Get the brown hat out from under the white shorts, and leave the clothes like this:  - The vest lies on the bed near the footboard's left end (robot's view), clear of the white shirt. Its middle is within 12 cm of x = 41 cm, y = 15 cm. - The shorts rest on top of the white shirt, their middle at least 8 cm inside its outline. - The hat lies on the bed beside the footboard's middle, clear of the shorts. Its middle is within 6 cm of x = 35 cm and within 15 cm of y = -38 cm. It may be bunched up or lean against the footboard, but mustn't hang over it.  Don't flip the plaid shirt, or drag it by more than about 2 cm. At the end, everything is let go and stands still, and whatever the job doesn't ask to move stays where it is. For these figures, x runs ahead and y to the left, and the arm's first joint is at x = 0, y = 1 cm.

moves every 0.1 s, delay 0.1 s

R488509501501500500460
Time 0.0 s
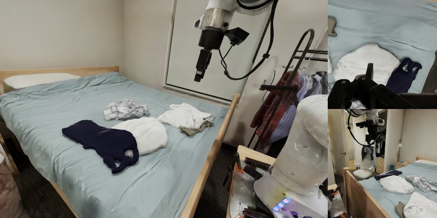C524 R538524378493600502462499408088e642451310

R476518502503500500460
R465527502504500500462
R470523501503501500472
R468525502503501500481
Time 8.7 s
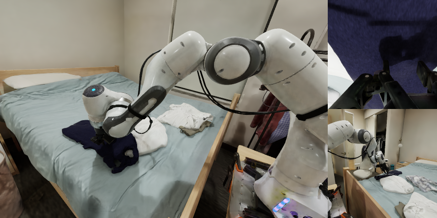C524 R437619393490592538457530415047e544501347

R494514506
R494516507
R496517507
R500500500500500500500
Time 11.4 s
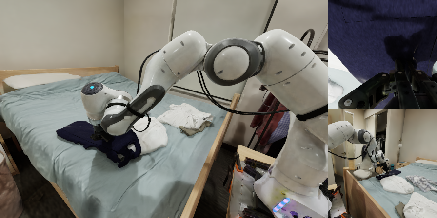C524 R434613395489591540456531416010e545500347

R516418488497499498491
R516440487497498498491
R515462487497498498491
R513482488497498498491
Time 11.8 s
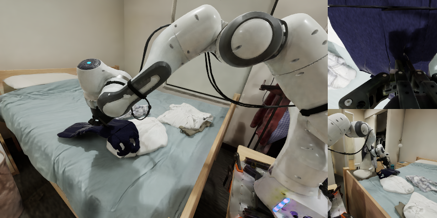C524 R435594395488590541455532417010e549489345

R511492490496498498491
R509494491497498498491
R507492492497498499491
R505490493497499499491
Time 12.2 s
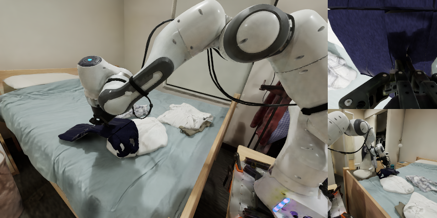C524 R437593394489591540456532416009e551487345

R504490496
R503493498
R502497500
hold
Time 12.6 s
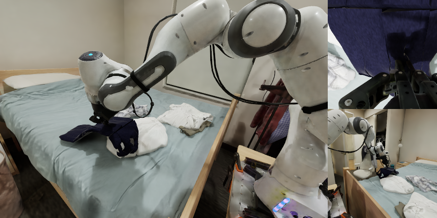C524 R438590392490592538457530415009e552484345

R500503500
R498503500
R498502501
R497502501
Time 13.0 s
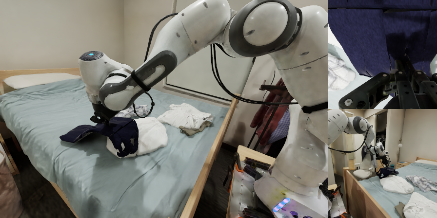C524 R439590392490592538457530415009e552484345

R497501501
R497501501
R497501501
R497501501
R497501501
R497501501
R497501501
R497501501
R497501501
R498501501
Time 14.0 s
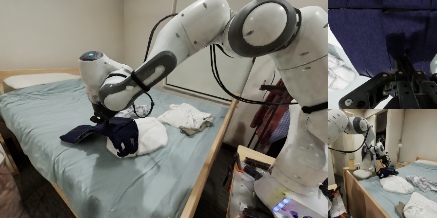C524 R438590392490592538457530415009e552484345

hold
hold
hold
hold
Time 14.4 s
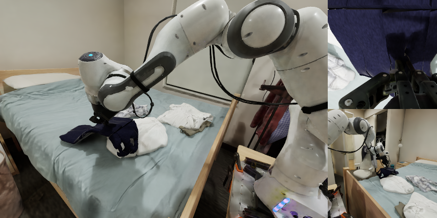C524 R438591392490592538457530415009e552484345

hold
R507477496496499500491
R513454491491498500491
R518432489489501501491
R523417488489505501491
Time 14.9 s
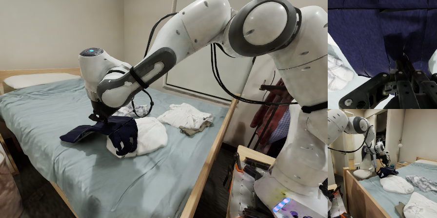C524 R437586391489594534456526414009e554482345

R525413488491512501491
R526416486493517501491
R525421486494522501491
R522425488495525501491
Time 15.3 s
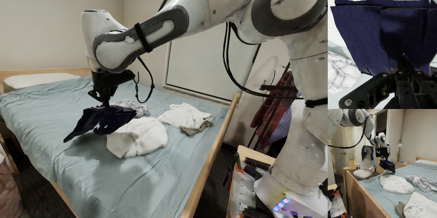C524 R442558389491596525443516419009e562472344

R525432491495526502491
R527437493496527502491
R535447496496528502491
R541454499496528502491
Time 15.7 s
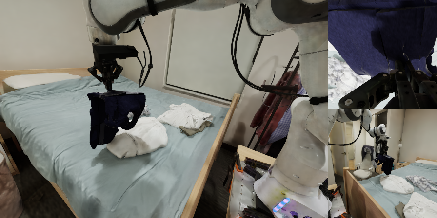C524 R448541386495597522426511433009e567466342

R547466502497526502491
R553475503497525502491
R551485502497521501491
R555493502497520501491
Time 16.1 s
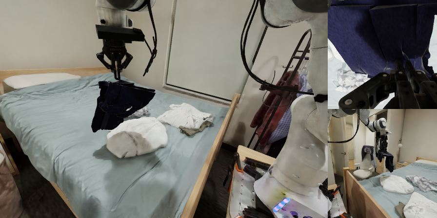C524 R457529387498598519412507453009e574461340

R558498503497519501491
R562501504498519501491
R564502504498519502491
R564503504498519503491
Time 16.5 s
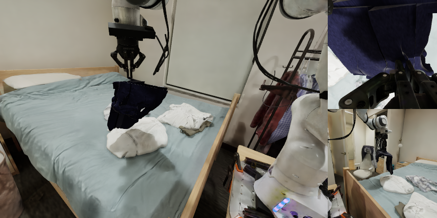C524 R470528389502599515405506469009e582456338

R563504504498519504491
R550504502499515504491
R549504502499515504491
R550504502499516504491
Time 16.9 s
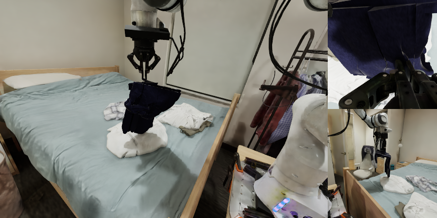C524 R485528390503599512401505485009e593451336

R554505503499518504491
R545504503499514504491
R546504502499514504491
R549504502499515504491
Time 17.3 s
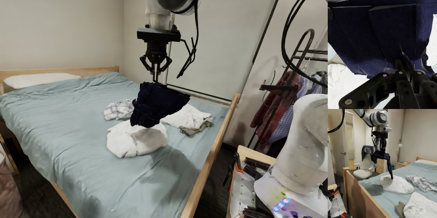C524 R498529392504600509400504499009e602448333

R553505503499518504491
R544504502499514504491
R545504502499515505491
R547505502499516505491
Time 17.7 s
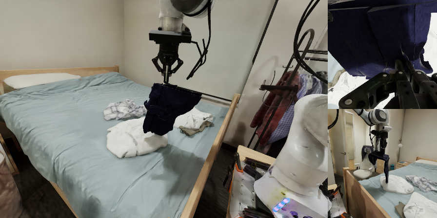C524 R509529393504600506401503512009e609447330

R553506503499518504491
R543505502500514504491
R544507501500515504491
R545509500499517504491
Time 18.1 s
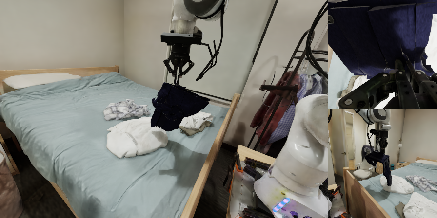C524 R521530395504600504403503525009e617446327

R547511500499518504491
R547520500499518504491
R545528499499518505491
R538529497500515504491
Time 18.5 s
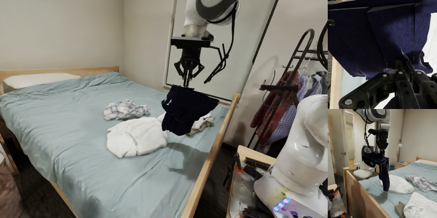C524 R532533396503600500408502540009e624446324

R528537495501511504491
R519543493501507503491
R514549492502505503491
R511540493502503502491
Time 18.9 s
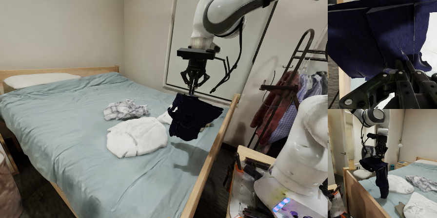C524 R539543396501600499412502547009e627447321

R507541493501503502491
R503542493501503502491
R500550492501503502491
R500546492
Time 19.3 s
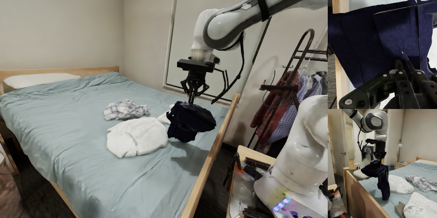C524 R540552394500600500412500548008e627447322

R499549489
R496549486501502500494
R494551484
R500500500500500500500
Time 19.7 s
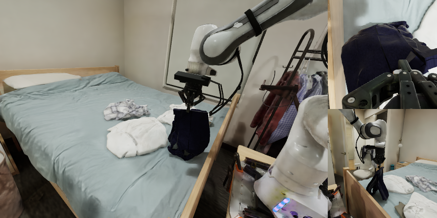C524 R538564393499600501413499548000e623446324

R500500500
R499489504
R502494501
R506499498
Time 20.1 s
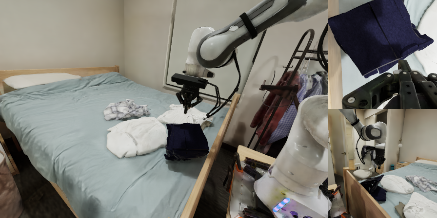C524 R536565393499600501412499548000e620446326

R507500497
R507500497
R507500497
R506500497
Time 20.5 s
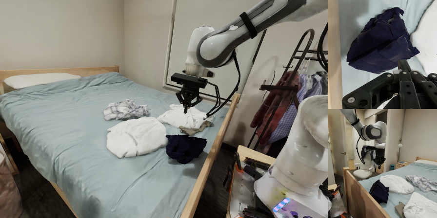C524 R536565393499600501412499548000e620446325

R506500498
R505500498
R504500499
R503500498
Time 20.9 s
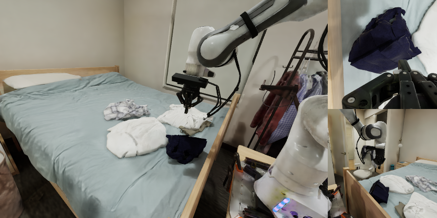C524 R537564393499600500413499549000e621446325

hold
hold
hold
hold
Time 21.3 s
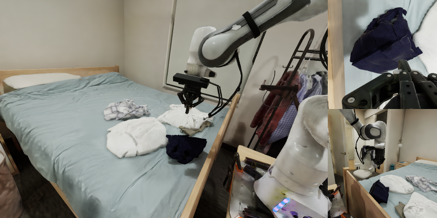C524 R538564392499600500413499549000e622446325

hold
hold
R499501501501477501540
R499501501501454500540
R499501501501436500540
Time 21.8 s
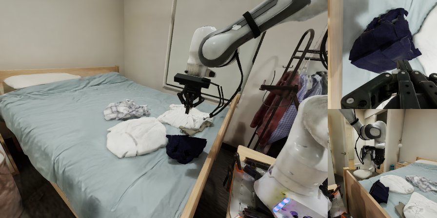C524 R538564392499600500408499538008e622446325

R498501501502428500540
R498500501503424500540
R499500502503423500540
R499500502504422500540
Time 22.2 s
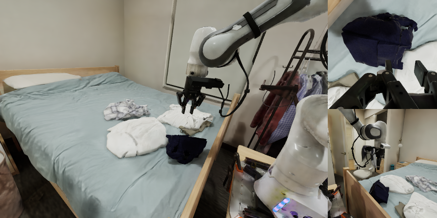C524 R538565392498600498405497469044e623446326

R499500503504422500540
R502513501507438498531
R504526498509454497522
R506537496512466497512
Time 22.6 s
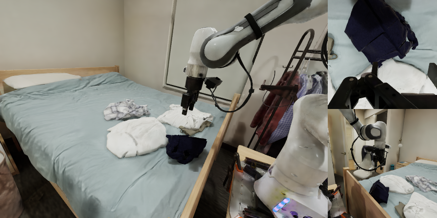C524 R538566391499600499448498414080e624446328

R506544494512471497500
R505544495512475497500
R502540496511478497500
R500533497509481498500
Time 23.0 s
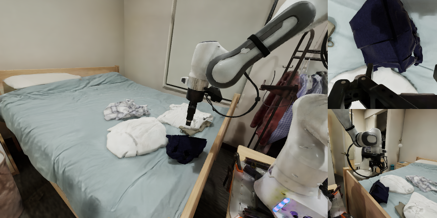C524 R542577389501600508474508404088e623446328

R497522499507487499500
R496518501506489499500
R496515502506490499500
R496515502506491499500
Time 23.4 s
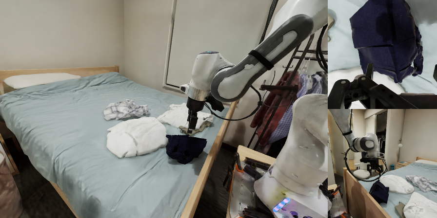C524 R543584388501599513487514402088e619446330

R497515502505492500500
R497514502505493500500
R497513502505493500500
R497513502505493500500
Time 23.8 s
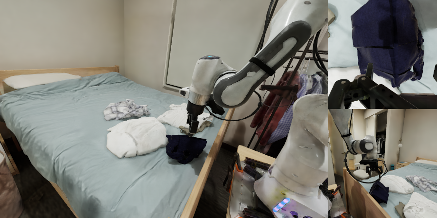C524 R543587387501599516494517402088e617446330

R496512501504494500500
R495509501503497501500
R494507501503498501500
R494504502503499501500
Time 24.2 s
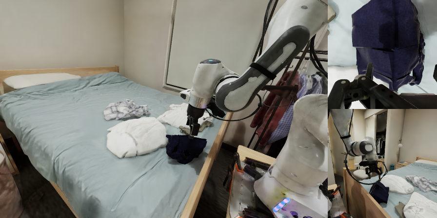C524 R544590387501598518499518402088e615446331

R494503502
R494503502
R494503502
R495503501
